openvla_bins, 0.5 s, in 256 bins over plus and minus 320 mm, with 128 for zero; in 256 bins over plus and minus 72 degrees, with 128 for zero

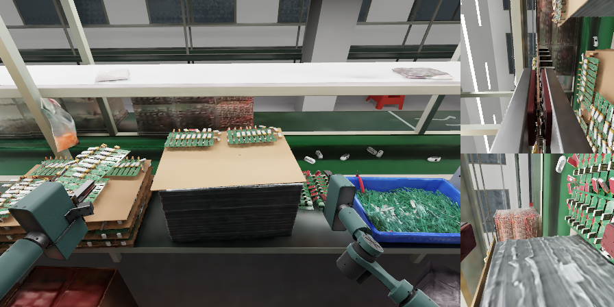R 331 110 765, 3 -37 93, 0 93 37, 85. L -346 81 536, 12 -55 83, 1 83 55, 2. Base. Camera 715, -1 -83 -56

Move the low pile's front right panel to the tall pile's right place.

128 128 128 128 128 128 255 132 122 115 127 118 120 0 128 128 128
